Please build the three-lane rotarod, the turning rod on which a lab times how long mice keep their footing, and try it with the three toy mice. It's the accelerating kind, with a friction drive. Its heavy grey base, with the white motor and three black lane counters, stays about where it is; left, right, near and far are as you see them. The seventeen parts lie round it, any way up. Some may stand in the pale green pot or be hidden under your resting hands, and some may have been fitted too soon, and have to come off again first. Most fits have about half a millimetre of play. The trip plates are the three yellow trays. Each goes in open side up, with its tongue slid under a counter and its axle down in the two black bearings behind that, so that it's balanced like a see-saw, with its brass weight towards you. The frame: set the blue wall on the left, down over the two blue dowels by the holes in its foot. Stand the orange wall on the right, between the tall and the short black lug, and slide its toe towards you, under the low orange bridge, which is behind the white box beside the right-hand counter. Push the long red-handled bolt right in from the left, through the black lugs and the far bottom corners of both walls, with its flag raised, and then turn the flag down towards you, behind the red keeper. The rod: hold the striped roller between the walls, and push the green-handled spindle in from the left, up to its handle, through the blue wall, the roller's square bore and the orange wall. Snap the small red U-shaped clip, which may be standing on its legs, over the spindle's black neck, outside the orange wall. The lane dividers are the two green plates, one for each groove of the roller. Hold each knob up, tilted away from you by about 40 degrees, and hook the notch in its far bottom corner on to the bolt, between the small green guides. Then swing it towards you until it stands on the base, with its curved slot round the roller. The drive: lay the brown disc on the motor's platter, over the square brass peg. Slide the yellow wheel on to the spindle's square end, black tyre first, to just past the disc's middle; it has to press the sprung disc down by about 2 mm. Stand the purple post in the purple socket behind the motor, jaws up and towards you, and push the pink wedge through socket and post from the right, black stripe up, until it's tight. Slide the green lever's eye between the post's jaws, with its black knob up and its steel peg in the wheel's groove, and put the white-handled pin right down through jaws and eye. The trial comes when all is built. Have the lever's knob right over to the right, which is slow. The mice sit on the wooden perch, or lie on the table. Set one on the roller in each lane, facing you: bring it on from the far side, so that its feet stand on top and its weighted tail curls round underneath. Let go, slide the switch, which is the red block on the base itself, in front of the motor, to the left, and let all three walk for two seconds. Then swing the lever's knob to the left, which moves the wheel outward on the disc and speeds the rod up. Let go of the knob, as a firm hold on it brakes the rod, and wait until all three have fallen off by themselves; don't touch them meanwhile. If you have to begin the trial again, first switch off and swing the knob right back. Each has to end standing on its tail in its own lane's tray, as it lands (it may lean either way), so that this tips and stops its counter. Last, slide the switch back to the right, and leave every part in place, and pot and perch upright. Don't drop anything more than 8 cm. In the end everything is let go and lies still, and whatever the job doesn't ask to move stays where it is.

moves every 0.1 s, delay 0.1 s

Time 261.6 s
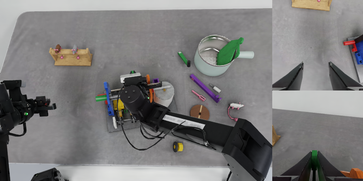C565 R492674346482533593598500519007 L418665316510581558599488501033

R501500495504500500494
R502500495504500500494
R502500494505500501494
R502500494505500501494
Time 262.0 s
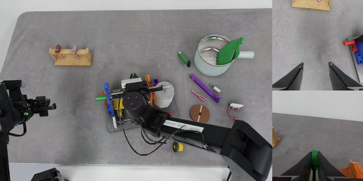C565 R493674344482527594598500519007 L418665316510581558599488501033

R502500494506500500494
R501501493506500500494
R502500494506501500494
R502500494506501501494
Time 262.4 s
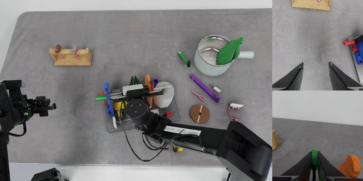C565 R494674342481520596598500519007 L418665316510581558599488501033

R501500497504500500494
hold
hold
hold
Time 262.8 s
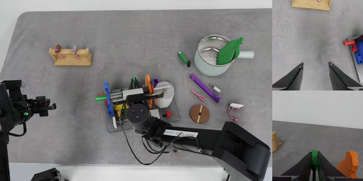C565 R494674340482516597598500519007 L418665316510581558599488501033

hold
R499500500500500500515
R499500500500500500515
R500500500500500500512
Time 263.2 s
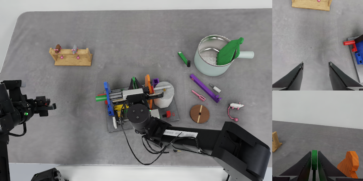C565 R493674340481516597598500519014 L418665316510581558599488501033

hold
hold
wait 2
R501500492
R503498485
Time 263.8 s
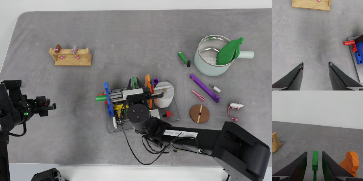C565 R494674340482516597598500519020 L418665316510581558599488501033

R506497481
R505495480
R516491482500502502500
R527487482501503503500
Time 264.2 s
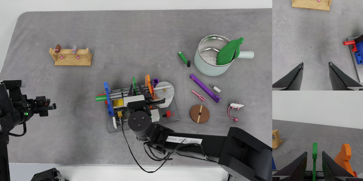C565 R495673333481516597598498519020 L418665316510581558599488501033

R523488488501503503500
R526492498501504503517
R533494505501504503517
R538493508501504504510
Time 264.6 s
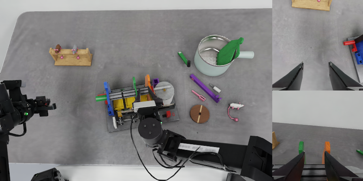C565 R504669329484514598599500516031 L418665316510581558599488501033

R536492511502503504500
R535494513502502504500
R535495514502502504500
R533496515502502504500
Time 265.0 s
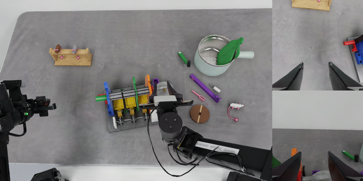C565 R519667334490512599599505510037 L418665316510581558599488501033

R533496516502502504500
R533496516502502503500
R533496516502502503500
R532498516502502504500
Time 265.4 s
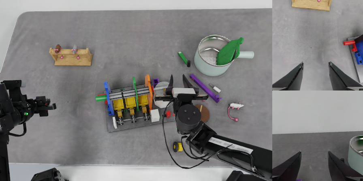C565 R533667340494510599600508505037 L418665316510581558599488501033

R532498517502502504500
R531498517502502504500
R532498517502501504500
R531498517502501504500
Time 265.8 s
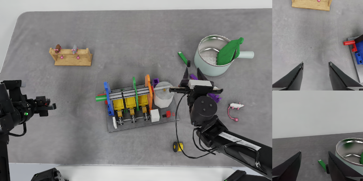C565 R546667347499508600599511500037 L418665316510581558599488501033

R531499517502502504500
R530500518503502504500
R531499519503502504500
R531498519503501505500
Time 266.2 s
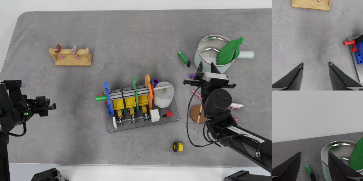C565 R559668354503507600599514496037 L418665316510581558599488501033

R531498518503501505500
R530500518503502504500
R530501518503502504500
R531501518504502504500
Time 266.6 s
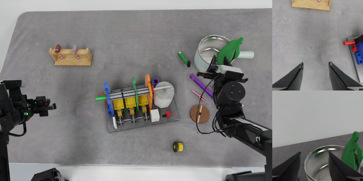C565 R572670361507506600598518492037 L418665316510581558599488501033

R531501518504502504500
R531502517503502504500
R528503516503501504500
R524503513503501503500
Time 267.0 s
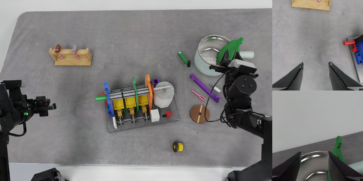C565 R585672367511504599597522488037 L418665316510581558599488501033

R518503510502501503500
R514503508502501502500
R511504506
R508504504502500502500
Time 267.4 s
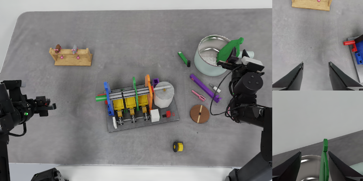C565 R592675371514503599596525486037 L418665316510581558599488501033

R506502503
R505502503
R506501503
R506502503501500501500
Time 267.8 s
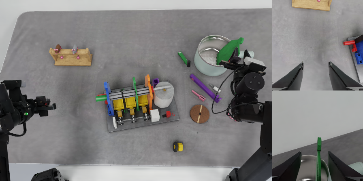C565 R595677373514502599595527486037 L418665316510581558599488501033

R505502503
R503501502
hold
hold
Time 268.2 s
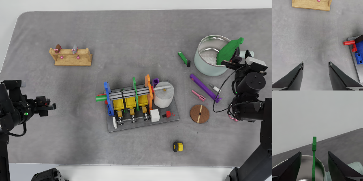C565 R597678373515502599595527485037 L418665316510581558599488501033

hold
hold
hold
hold
hold
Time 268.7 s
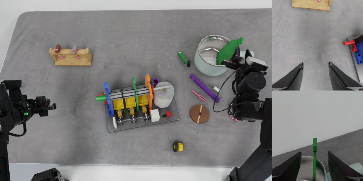C565 R597678373514501599595528486037 L418665316510581558599488501033

hold
R501501509500501501485
R502501516500501501485
R502502513500501501490
R502503511
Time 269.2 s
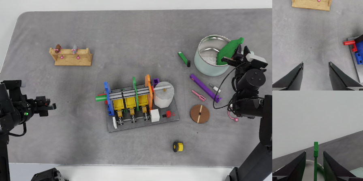C565 R597677377514500599595529486023 L418665316510581558599488501033

R502503511
R502502510
R501503506
R501503505
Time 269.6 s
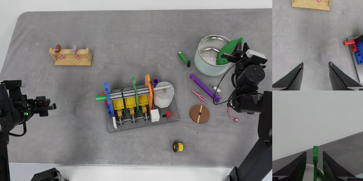C565 R598677381514500599595529486022 L418665316510581558599488501033

R501503506
R501503506
R501503505
R501503505
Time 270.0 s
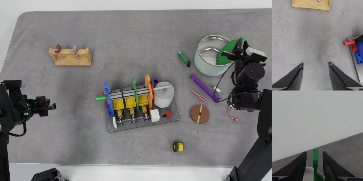C565 R598677383514500599595529486022 L418665316510581558599488501033

R501503504
R501503503
R500503502
R500503501
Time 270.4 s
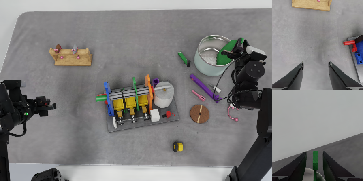C565 R598677384514500599595529486022 L418665316510581558599488501033

R500503500499500500479
R500503500499500500479
R500503500499500500490
R500502500499500500495
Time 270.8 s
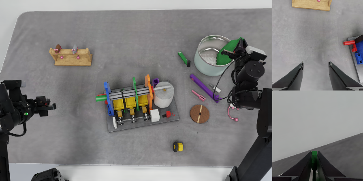C565 R598677384514500599595529486007 L418665316510581558599488501033

R500502500499500500495
R500502500499500500495
R500502500
R500502500
R500502500
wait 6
R500496500
R501490499
R503480499
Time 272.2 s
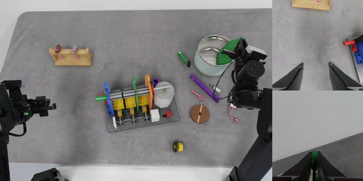C565 R598677385515501599595529486007 L418665316510581558599488501033

R505469499
R508461499504501499494
R508458499505501499494
R508457499504500499494
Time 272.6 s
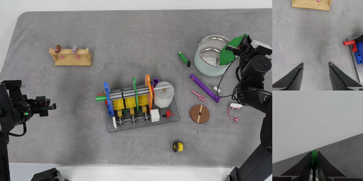C565 R600670384515504599594529485007 L418665316510581558599488501033

R508454499503500499494
R509453499504500499494
R508454499504499499494
R505463499503499499494
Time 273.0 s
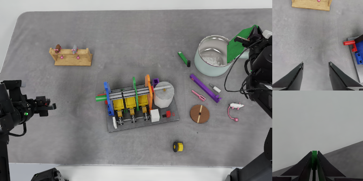C565 R603657384515504599594529484007 L418665316510581558599488501033

R502469499503500499494
R491463506502498498494
R483453512502497497494
R473453511502496497494
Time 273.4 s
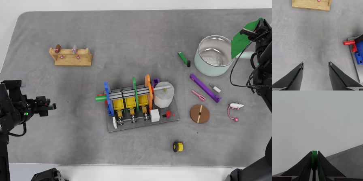C565 R604648385514506599595528485007 L418665316510581558599488501033

R468464508501497497494
R468473506500498497494
R467475503501498496494
R465476501502498496494
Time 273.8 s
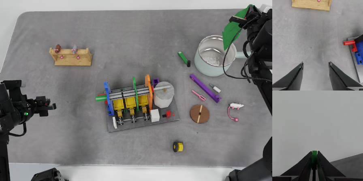C565 R590639389508509599596525490007 L418665316510581558599488501033

R465476500502499497494
R464478500502499497494
R464479498503498498494
R464481498503498498494
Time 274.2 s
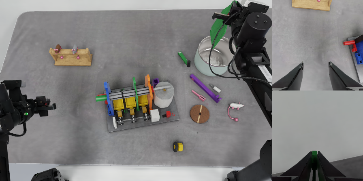C565 R575636390505512599598521493007 L418665316510581558599488501033

R479483498503500498494
R479484498503500498494
R474487498502499498494
R465487497502498498494
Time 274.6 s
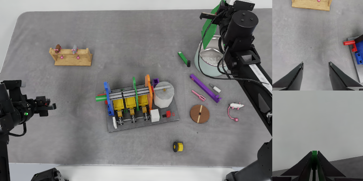C565 R566634389503513599598518494007 L418665316510581558599488501033

R475487498503499499494
R478488498503500499494
R474489497502500499494
R466489495502499499494
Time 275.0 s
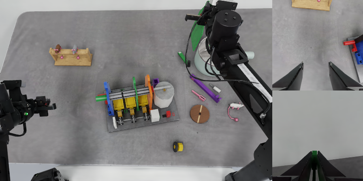C565 R554634389500516599599515497007 L418665316510581558599488501033

R461491494502497499494
R464491495502498499494
R464492495502498499494
R466492494501499499494
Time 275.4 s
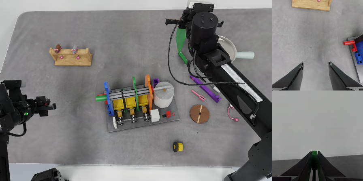C565 R538635386495518598599512502007 L418665316510581558599488501033

R465493493501499499494
R465493492501499499494
R464495492502498499494
R465496492502498499494
